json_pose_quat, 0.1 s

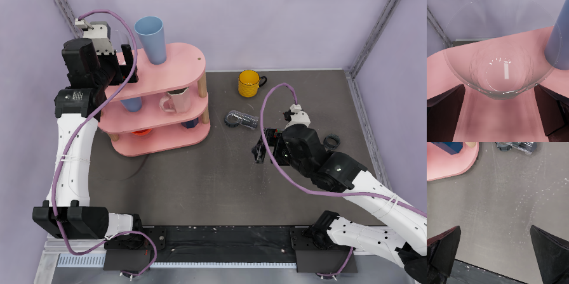R 218 -125 236, 75 34 -57, 15 -92 -36, 89. L 407 309 396, 94 -1 -34, -1 -100 0, 88. Camera -165 10 960, 49 4 -87, 1 -100 -4
{"right": {"position": [0.218, -0.125, 0.236], "rotation": [0.197, -0.886, 0.008, -0.420], "gripper": 0.089}, "left": {"position": [0.407, 0.309, 0.396], "rotation": [0.004, 0.818, -0.002, 0.576], "gripper": 0.088}}

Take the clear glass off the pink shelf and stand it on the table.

{"left": {"position": [0.425, 0.306, 0.416], "rotation": [0.004, 0.797, -0.003, 0.604]}}
